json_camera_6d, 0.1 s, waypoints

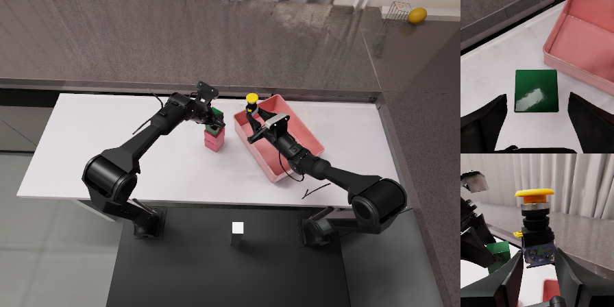R 79 -132 823, -61 -71 35, 79 -53 31, 36. L -66 -127 865, 27 0 96, 82 52 -23, 72. Camera 933, 2 -45 -89
{"right": {"position": [0.079, -0.132, 0.823], "rotation": [0.029, -0.468, -0.883, 0.791, -0.529, 0.306], "gripper": 0.036}, "left": {"position": [-0.066, -0.127, 0.865], "rotation": [0.497, -0.857, -0.140, 0.824, 0.516, -0.234], "gripper": 0.072}}

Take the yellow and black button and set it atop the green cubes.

{"right": {"position": [0.079, -0.132, 0.822], "rotation": [0.020, -0.466, -0.884, 0.793, -0.532, 0.298], "gripper": 0.000}, "left": {"position": [-0.075, -0.140, 0.823], "rotation": [0.407, -0.844, -0.349, 0.848, 0.491, -0.198], "gripper": 0.073}}
